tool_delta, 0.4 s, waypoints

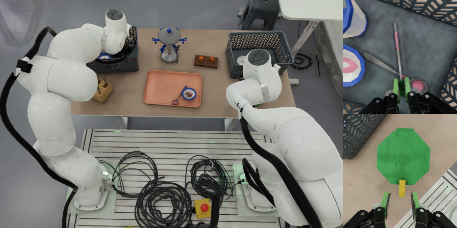R 376 925 578, 24 95 20, 65 0 -76, 36. L -263 1012 853, -9 99 15, 89 1 46, 9. Camera 1047, 1 89 45, 100 -1 0

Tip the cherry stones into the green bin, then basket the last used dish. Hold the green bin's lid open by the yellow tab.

R500500500500500500501 L501500499500500501515
